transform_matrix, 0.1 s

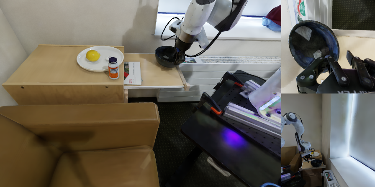R 447 -12 87, 25 -22 -94, -72 61 -33, 35. Camera 102 619 503, 48 -51 -71, -68 -73 6
matrix: -0.648 -0.719 0.253 0.447 -0.762 0.610 -0.217 -0.012 0.002 -0.333 -0.943 0.087; gripper: 0.035

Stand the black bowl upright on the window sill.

matrix: -0.634 -0.733 0.246 0.460 -0.773 0.599 -0.208 -0.015 0.005 -0.322 -0.947 0.056; gripper: 0.036
